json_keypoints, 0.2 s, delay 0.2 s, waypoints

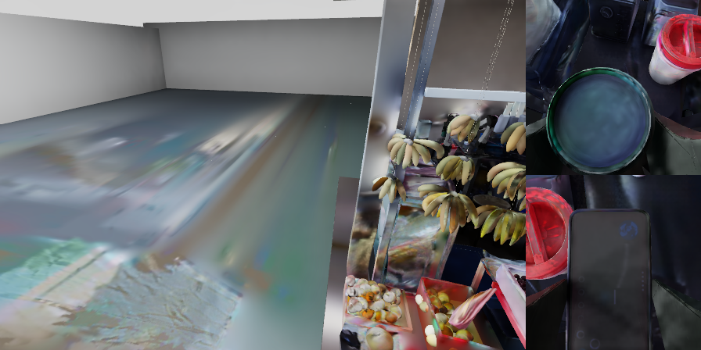R 301 -356 370, 66 -51 -56, -60 -80 1, 79. L 283 -12 474, 89 -23 -40, -24 -97 2, 63. Camera -2254 2560 1298, 89 -19 -41, -21 -98 0
{"right": {"points": [221.8, -295.1, 436.6, 330.6, -316.2, 369.0, 271.0, -395.3, 370.5]}, "left": {"points": [176.9, 15.9, 521.7, 273.2, -51.9, 474.4, 293.4, 28.3, 473.0]}}

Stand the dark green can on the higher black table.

{"right": {"points": [206.4, -333.9, 437.2, 315.2, -369.3, 380.9, 259.0, -434.4, 378.9]}, "left": {"points": [177.8, -32.2, 493.5, 273.0, -86.7, 440.5, 287.3, -47.3, 442.2]}}
